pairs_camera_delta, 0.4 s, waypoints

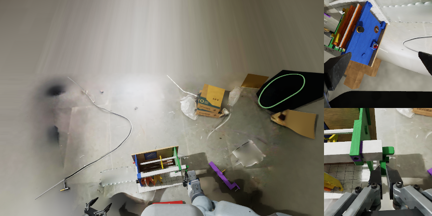R 144 374 1322, -14 -29 95, 98 -18 9, 9. L -321 520 1268, 50 -38 78, -86 -12 49, 100. Camera 1564, -2 -50 -87

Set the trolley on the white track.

R: position x=-20 y=+4 z=+0 rotation rx=+0.1 ry=+0.3 rz=-0.2 grip=-9 | L: position x=+0 y=+0 z=+0 grip=+1
